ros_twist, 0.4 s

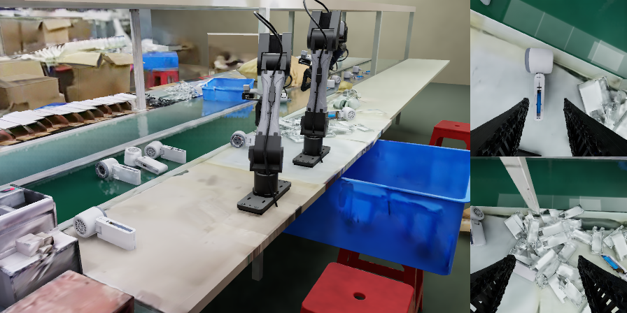R 136 -494 186, 57 1 -82, -1 -100 -2, 93. L 215 -218 96, 37 9 -93, 32 -95 4, 55. Camera -411 1085 460, 46 -83 -33, -87 -49 0

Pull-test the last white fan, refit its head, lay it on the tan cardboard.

right_twist: {linear: {x: 0.000, y: 0.000, z: 0.000}, angular: {x: 0.00, y: 0.00, z: 0.00}}
right_gripper: {position: 0.094}
left_twist: {linear: {x: -0.001, y: -0.002, z: 0.001}, angular: {x: 0.01, y: 0.01, z: 0.00}}
left_gripper: {position: 0.056}
